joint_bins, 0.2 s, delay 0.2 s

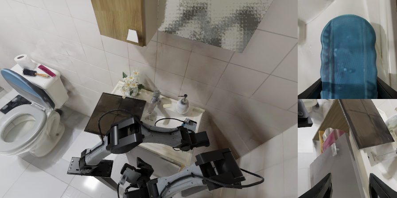R joints 109 111 60 -21 58 24, 18 85 65, 75 43 -50, 66 -45 60, 50. L joints -78 128 95 -39 -29 -55, 184 -150 33, 53 -15 -84, -31 -95 -2, 59. Camera -164 21 886, 56 3 -83, 8 -100 1

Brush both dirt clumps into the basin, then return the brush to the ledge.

128 128 128 128 128 128 130 128 128 129 127 128 128 50
